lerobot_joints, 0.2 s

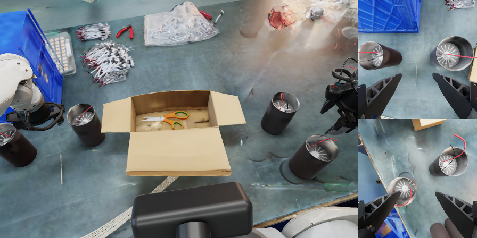R joints -109 28 84 -80 44 2 69, 362 -495 223, 5 17 -99, 95 -31 -1, 82. L joints -36 -35 50 -87 -158 48 52, 479 380 202, 19 14 -97, 19 -98 -10, 72. Camera -4 21 849, 57 -8 -82, -14 -99 0
{"right_j1.pos": -108.6, "right_j2.pos": 27.8, "right_j3.pos": 84.5, "right_j4.pos": -79.8, "right_j5.pos": 43.6, "right_j6.pos": 1.6, "right_j7.pos": 69.1, "right_grip.pos": 100, "left_j1.pos": -36.2, "left_j2.pos": -35.1, "left_j3.pos": 50.1, "left_j4.pos": -86.6, "left_j5.pos": -157.6, "left_j6.pos": 48.4, "left_j7.pos": 51.5, "left_grip.pos": 87}

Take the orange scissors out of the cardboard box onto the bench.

{"right_j1.pos": -108.6, "right_j2.pos": 27.8, "right_j3.pos": 84.5, "right_j4.pos": -79.8, "right_j5.pos": 43.6, "right_j6.pos": 1.6, "right_j7.pos": 69.1, "right_grip.pos": 100, "left_j1.pos": -34.7, "left_j2.pos": -38.2, "left_j3.pos": 48.7, "left_j4.pos": -84.7, "left_j5.pos": -157.7, "left_j6.pos": 48.8, "left_j7.pos": 51.8, "left_grip.pos": 87}
